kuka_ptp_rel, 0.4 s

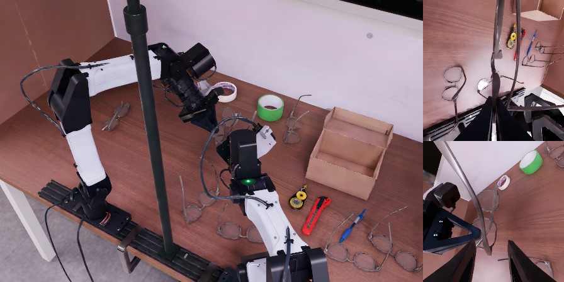R joints 41 48 30 -2 6 56, 251 -46 241, 76 55 -34, 11 -63 -76, 36. L joints -25 89 81 -61 30 -39, 278 27 228, 6 -59 -81, 12 -80 59, 4. Camera -430 -374 1021, 60 35 -72, 50 -87 0

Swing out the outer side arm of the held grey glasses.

R: PTP_REL {A1 0.06, A2 -0.05, A3 -0.32, A4 0.40, A5 0.00, A6 -0.02}
R: GRIP(35.6)
L: GRIP(0.0)
